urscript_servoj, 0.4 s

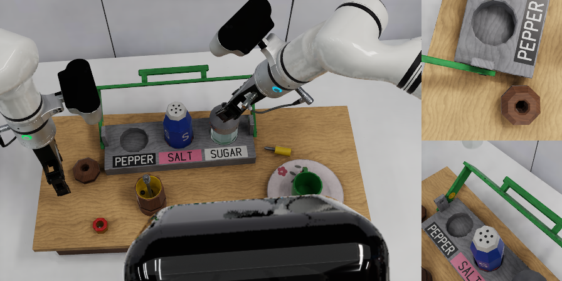R joints 61 90 -120 -74 -114 -67 182, 460 -36 241, 31 35 -88, 75 -66 1, 42. L joints -55 -84 120 58 111 85 -131, 391 265 163, 0 0 -100, -96 -28 0, 60. Camera -26 35 971, 50 -4 -87, -7 -100 0
servoj([1.0580, 1.5736, -2.0880, -1.2899, -1.9977, -1.1683, 3.1842]) # right
rq_move(80) # right
servoj([-0.9586, -1.4608, 2.1017, 1.0147, 1.9417, 1.4776, -2.2950]) # left
rq_move(3) # left

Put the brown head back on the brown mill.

servoj([0.4623, 1.5331, -2.0959, -1.6838, -1.9011, -0.7511, 2.7412]) # right
rq_move(1) # right
servoj([-1.0265, -1.4659, 2.0875, 0.9046, 1.9202, 1.4853, -2.2215]) # left
rq_move(0) # left
